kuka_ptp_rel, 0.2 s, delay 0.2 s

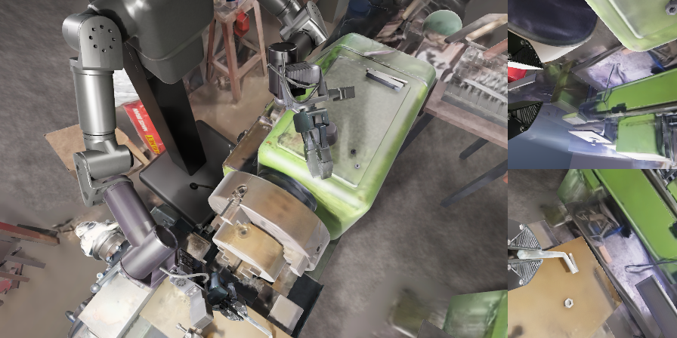R joints -30 -33 3 -63 -56 46 -3, 627 -436 -141, 71 8 -70, -25 -90 -36, 10. L joints -52 22 -59 -114 132 -43 58, 576 -65 130, 70 -48 -53, 52 -17 84, 39. Camera 661 -423 833, -28 33 -90, 76 65 0

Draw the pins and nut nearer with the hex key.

R: PTP_REL {A1 -1.66, A2 0.70, A3 0.92, A4 2.87, A5 1.36, A6 -1.96, A7 1.67}
R: GRIP(0.0)
L: GRIP(40.0)
